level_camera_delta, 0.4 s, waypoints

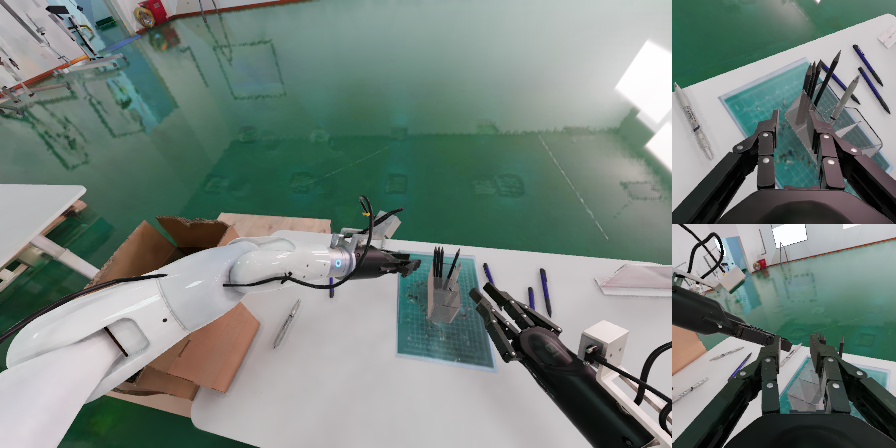R 218 474 215, -39 6 92, 90 24 36, 31. L 121 571 353, 69 63 36, 64 -29 -71, 30. Camera 707, -9 75 65, 99 12 0

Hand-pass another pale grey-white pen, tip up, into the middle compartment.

R500500500500500500501 L465523540490480505501
